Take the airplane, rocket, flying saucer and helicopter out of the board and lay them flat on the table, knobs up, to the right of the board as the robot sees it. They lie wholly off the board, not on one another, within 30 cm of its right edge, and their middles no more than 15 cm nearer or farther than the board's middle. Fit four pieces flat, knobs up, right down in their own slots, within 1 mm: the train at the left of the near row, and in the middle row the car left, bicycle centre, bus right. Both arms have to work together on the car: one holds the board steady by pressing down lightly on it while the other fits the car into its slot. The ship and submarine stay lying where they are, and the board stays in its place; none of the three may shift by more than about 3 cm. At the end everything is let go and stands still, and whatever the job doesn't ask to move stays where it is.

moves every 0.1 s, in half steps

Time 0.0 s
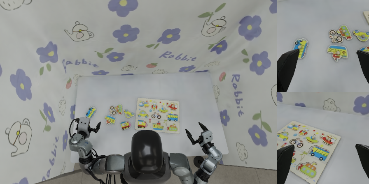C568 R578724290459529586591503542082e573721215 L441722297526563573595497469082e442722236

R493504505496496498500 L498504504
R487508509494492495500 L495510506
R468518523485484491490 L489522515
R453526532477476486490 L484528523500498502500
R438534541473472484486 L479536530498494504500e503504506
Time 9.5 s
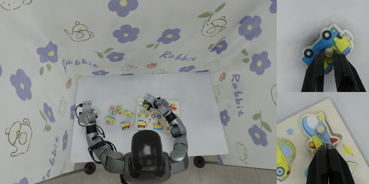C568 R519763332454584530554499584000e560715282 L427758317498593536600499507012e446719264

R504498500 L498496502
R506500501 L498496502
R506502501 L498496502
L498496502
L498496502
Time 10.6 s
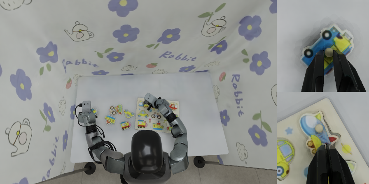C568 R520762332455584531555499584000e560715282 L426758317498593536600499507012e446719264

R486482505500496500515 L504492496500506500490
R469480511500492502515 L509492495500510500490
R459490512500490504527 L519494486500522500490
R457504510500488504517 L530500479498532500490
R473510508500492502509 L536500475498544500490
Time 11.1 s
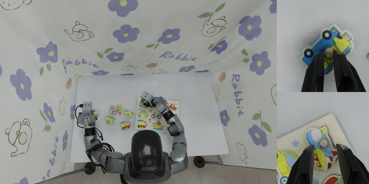C568 R513760334451582528551501586029e556713284 L428756315502593536600500494012e443719259

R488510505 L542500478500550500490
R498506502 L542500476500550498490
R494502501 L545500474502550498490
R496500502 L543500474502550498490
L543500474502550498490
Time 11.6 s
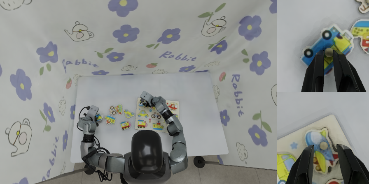C568 R513762335451583528550501586029e555712284 L437756308516593533591499458012e440718251

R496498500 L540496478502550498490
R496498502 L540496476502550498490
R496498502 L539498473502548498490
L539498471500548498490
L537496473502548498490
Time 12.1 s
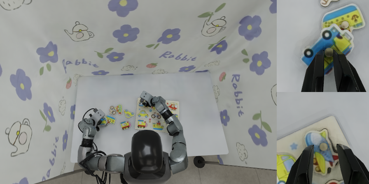C568 R513761335451583528550500587029e554712284 L446756302527593525569499428012e438716245

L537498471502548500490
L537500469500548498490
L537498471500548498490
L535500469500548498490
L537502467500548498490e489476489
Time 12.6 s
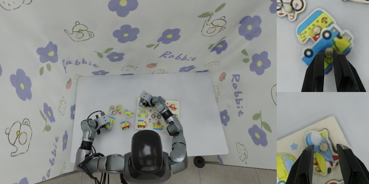C568 R513761335451583528549500587029e554712284 L453755297534593516542500409012e436714241

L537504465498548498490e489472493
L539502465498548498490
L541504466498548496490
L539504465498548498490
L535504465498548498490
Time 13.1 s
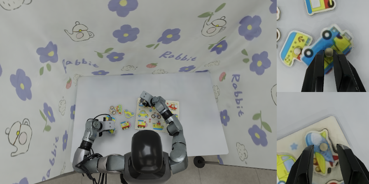C568 R513761335451583528549500587029e554712284 L462755289538592502503501400012e435710241

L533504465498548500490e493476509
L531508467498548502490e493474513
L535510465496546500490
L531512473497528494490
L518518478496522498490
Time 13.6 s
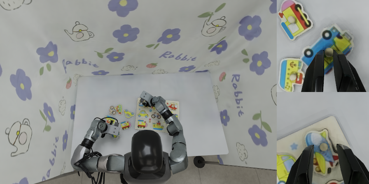C568 R513761335451583528549500587029e554712284 L468755283537593490473501404012e434707243

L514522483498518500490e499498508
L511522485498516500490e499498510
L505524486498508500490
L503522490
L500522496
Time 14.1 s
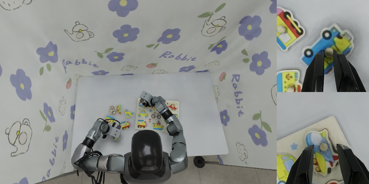C568 R513761335451583528549500587029e554712284 L470759281535593486463500407012e434707245

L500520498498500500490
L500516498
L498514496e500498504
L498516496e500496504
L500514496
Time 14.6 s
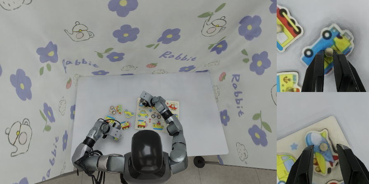C568 R513761335451583528549500587029e554712284 L470762281534593486461500408012e434707246

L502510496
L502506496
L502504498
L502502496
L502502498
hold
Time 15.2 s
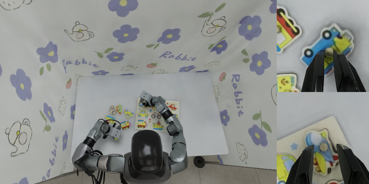C568 R513761335451583528549500587029e554712284 L470763281534593486462500408012e434707246

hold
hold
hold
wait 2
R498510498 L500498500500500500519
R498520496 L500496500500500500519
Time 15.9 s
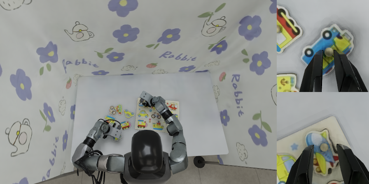C568 R512762335450582528549500587029e554712284 L470763281535593486463500407021e434707246

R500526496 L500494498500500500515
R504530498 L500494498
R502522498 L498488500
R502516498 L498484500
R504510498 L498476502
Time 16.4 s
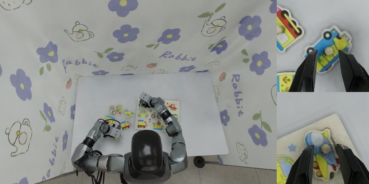C568 R512765335450582528549500587029e553714284 L470761281536592486463500407029e434706246

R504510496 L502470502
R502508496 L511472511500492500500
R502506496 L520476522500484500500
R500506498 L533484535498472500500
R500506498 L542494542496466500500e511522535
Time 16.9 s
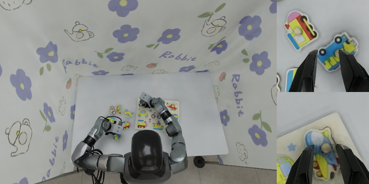C568 R512766334450582528549500587029e553714284 L475755286538592491474501404029e434707248

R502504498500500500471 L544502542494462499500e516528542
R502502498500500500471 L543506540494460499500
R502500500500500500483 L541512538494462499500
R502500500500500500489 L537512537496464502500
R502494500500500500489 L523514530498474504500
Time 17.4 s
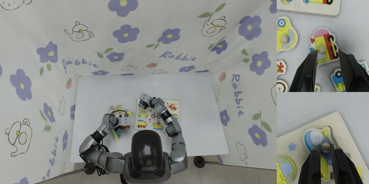C568 R512766334450582528549500587012e553714283 L485756295542591497498497400029e439713257

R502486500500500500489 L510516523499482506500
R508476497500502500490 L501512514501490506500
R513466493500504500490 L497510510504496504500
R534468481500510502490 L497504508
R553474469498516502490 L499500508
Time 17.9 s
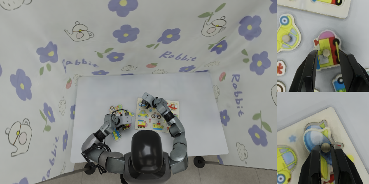C568 R518762332453583530552499585012e558715282 L486758297541591499507496400029e441716259

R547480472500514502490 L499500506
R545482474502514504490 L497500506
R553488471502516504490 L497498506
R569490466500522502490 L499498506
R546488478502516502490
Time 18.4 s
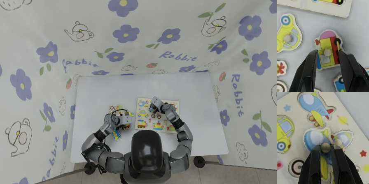C568 R530761325457583535563499578012e570719273 L486758297540592500507497400029e441716259

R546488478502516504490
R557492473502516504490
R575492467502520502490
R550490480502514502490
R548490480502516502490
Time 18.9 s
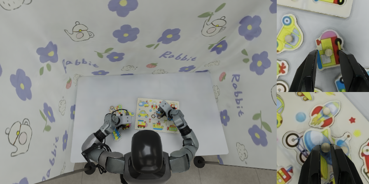C568 R542761319461583540571500570012e577720264 L486758298540592500506497400029e441716259

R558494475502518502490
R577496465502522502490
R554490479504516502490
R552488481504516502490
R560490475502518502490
